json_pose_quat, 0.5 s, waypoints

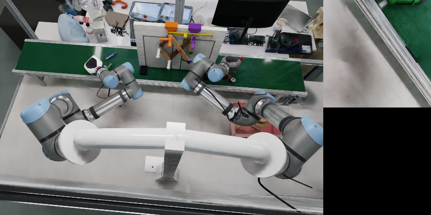R 716 -351 249, 26 27 -93, 72 -70 0, 50, tips -34 97 205, -32 162 205, -24 122 123, -46 121 109, -64 115 91. L 682 499 251, 63 -32 -70, 45 89 0, 35, tips 40 105 197, 36 154 199, 26 121 119, 47 120 105, 66 113 87. Camera -203 24 1623, 40 3 -92, 8 -100 0
{"right": {"position": [0.716, -0.351, 0.249], "rotation": [0.075, -0.904, -0.383, -0.177], "gripper": 0.050, "thumb": [-0.034, 0.097, 0.205], "index": [-0.032, 0.162, 0.205], "middle": [-0.024, 0.122, 0.123], "ring": [-0.046, 0.121, 0.109], "little": [-0.064, 0.115, 0.091]}, "left": {"position": [0.682, 0.499, 0.251], "rotation": [0.375, 0.214, 0.898, -0.089], "gripper": 0.035, "thumb": [0.040, 0.105, 0.197], "index": [0.036, 0.154, 0.199], "middle": [0.026, 0.121, 0.119], "ring": [0.047, 0.120, 0.105], "little": [0.066, 0.113, 0.087]}}

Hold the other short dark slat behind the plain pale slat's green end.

{"right": {"position": [0.688, -0.383, 0.244], "rotation": [0.073, -0.903, -0.386, -0.174], "gripper": 0.058, "thumb": [-0.034, 0.098, 0.205]}, "left": {"position": [0.672, 0.481, 0.235], "rotation": [0.375, 0.214, 0.898, -0.090], "gripper": 0.037, "thumb": [0.040, 0.107, 0.196], "index": [0.036, 0.153, 0.198]}}
